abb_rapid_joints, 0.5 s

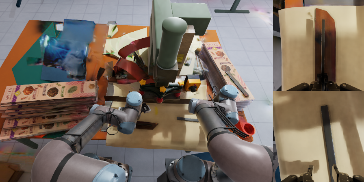R joints -101 -85 -136 -56 95 93, 299 -411 55, -10 9 -99, 97 -23 -12, 41. L joints -104 -81 -142 -47 90 81, 277 31 49, 0 0 -100, 100 -7 0, 6. Camera -124 19 1043, 54 0 -84, 2 -100 1
T_ROB_R: MoveAbsJ [-101.0,-84.5,-136.0,-55.9,94.6,93.1], vmax, fine, tool0;
T_ROB_R: g_MoveTo 41.0;
T_ROB_L: MoveAbsJ [-104.4,-80.8,-141.9,-47.2,90.3,80.5], vmax, fine, tool0;
T_ROB_L: g_MoveTo 5.9;

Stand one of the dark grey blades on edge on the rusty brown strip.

T_ROB_R: MoveAbsJ [-100.6,-85.7,-138.0,-46.2,90.5,85.7], vmax, fine, tool0;
T_ROB_R: g_MoveTo 40.7;
T_ROB_L: g_MoveTo 0.0;
